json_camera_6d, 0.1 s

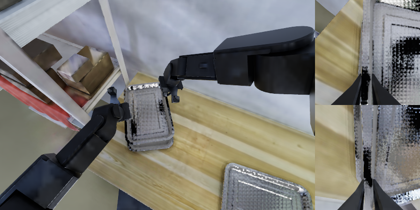R 38 -53 682, -24 52 82, -96 0 -28, 14. L -142 37 636, 18 5 98, 95 -26 -16, 16. Base. Camera 647, -1 -50 -87
{"right": {"position": [0.038, -0.053, 0.682], "rotation": [0.141, 0.854, -0.500, -0.961, -0.003, -0.277], "gripper": 0.014}, "left": {"position": [-0.142, 0.037, 0.636], "rotation": [-0.245, -0.965, 0.090, 0.954, -0.256, -0.158], "gripper": 0.016}, "base": [0.000, 0.000, 0.000]}

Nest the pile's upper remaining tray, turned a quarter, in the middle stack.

{"right": {"position": [0.038, -0.053, 0.682], "rotation": [0.141, 0.854, -0.500, -0.961, -0.003, -0.277], "gripper": 0.000}, "left": {"position": [-0.142, 0.037, 0.635], "rotation": [-0.245, -0.965, 0.090, 0.954, -0.256, -0.158], "gripper": 0.000}, "base": [0.000, 0.000, -0.013]}
